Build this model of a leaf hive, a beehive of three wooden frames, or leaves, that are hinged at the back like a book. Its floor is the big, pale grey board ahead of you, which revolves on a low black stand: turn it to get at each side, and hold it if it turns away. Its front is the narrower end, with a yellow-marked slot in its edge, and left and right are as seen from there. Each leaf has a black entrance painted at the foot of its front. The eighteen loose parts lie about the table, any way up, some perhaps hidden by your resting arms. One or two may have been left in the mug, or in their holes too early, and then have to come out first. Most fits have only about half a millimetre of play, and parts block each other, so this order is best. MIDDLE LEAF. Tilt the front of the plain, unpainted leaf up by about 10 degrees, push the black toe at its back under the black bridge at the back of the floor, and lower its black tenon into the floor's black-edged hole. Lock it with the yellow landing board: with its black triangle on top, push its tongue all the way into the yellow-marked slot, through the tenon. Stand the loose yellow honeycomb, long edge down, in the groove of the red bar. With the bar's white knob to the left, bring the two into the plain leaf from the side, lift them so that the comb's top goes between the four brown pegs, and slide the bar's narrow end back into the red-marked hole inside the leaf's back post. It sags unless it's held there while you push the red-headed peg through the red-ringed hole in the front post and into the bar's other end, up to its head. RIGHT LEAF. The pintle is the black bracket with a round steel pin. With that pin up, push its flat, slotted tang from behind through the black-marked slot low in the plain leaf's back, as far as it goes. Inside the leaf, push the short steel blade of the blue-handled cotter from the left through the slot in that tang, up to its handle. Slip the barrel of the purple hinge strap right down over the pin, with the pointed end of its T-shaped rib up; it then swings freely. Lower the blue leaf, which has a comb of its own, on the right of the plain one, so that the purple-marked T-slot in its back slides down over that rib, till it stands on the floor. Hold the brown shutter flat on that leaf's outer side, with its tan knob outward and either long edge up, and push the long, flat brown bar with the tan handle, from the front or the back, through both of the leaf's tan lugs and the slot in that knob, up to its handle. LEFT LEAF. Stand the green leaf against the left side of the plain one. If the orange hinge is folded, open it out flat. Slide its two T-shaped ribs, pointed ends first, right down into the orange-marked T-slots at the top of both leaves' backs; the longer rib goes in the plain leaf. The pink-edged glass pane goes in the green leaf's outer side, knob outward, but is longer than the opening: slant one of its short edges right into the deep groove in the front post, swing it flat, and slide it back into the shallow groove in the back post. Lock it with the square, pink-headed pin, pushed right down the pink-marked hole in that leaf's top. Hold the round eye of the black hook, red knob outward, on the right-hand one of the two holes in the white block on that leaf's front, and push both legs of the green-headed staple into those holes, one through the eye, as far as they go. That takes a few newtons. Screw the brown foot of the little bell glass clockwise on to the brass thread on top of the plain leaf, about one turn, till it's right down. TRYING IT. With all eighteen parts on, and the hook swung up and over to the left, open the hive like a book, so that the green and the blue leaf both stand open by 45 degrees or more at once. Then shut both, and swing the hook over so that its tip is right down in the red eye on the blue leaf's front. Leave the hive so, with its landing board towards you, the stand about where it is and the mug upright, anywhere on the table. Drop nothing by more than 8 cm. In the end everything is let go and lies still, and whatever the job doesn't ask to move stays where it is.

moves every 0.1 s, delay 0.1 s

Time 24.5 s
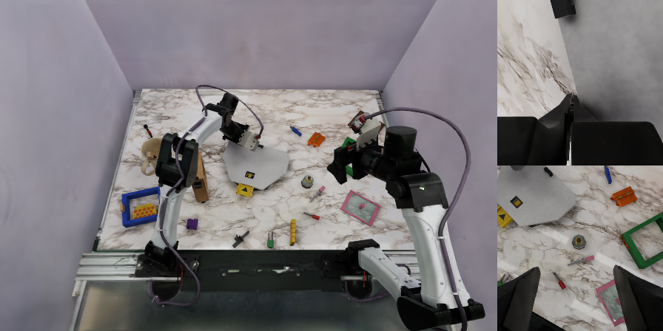C560 R566668352458556572586500550082 L493733412551585514454540421000

L484497480496499502500
L485497479496500502500
L485498478496499502500
L485498477495499502500
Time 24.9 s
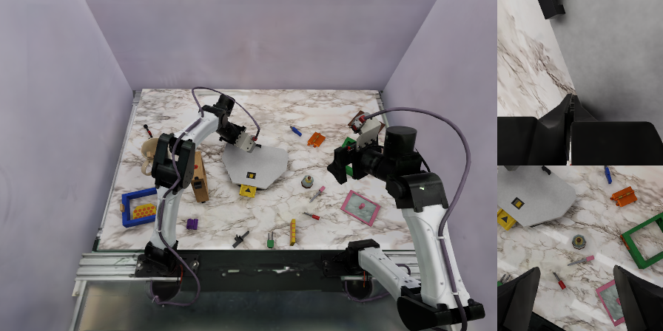C560 R566668352458556572586500550082 L490732411550585515454541422000

L487498478495499502500
L489498480495499502500
L491498481495499502500
L492498482495499502500
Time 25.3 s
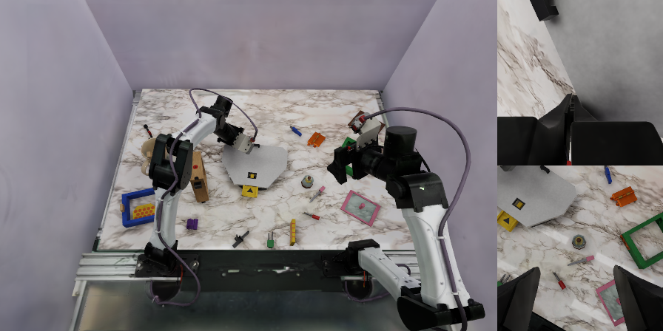C560 R566668352458556572586500550082 L489732410550585515454541422000

L492498482494499502500
L492498482494499502500
L493499483495499502500
L495500485495499501500
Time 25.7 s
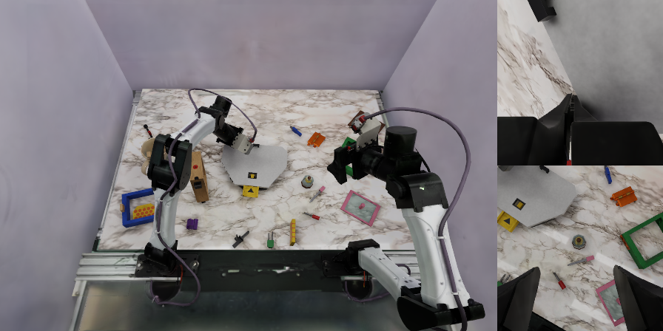C560 R566668352458556572586500550082 L488731408550585515454541421000

L496502489496500501500
L498504494496499501500
L500504496
L501504497
